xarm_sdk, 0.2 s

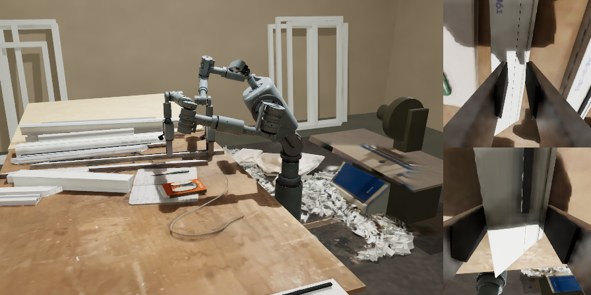R 438 -21 15, 0 1 -100, 26 -97 -1, 64. L 646 155 68, -2 10 -100, 30 -95 -10, 21. Base. Head 24 58. Camera 280 2141 830, 4 -94 -34, -100 -4 0
right.set_servo_cartesian([438.2, -20.7, 14.6, -179.6, -0.1, 14.8])
right.set_gripper_position(619)
left.set_servo_cartesian([645.5, 155.0, 68.1, -174.4, -0.8, 17.6])
left.set_gripper_position(202)
base.move(0.0, 0.0, 0.0)
head.move(24.3, 57.9)

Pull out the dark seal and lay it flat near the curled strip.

right.set_servo_cartesian([438.3, -20.6, 14.5, -179.5, -0.2, 14.9])
right.set_gripper_position(571)
left.set_servo_cartesian([647.3, 92.8, 60.3, -172.5, -0.7, 16.7])
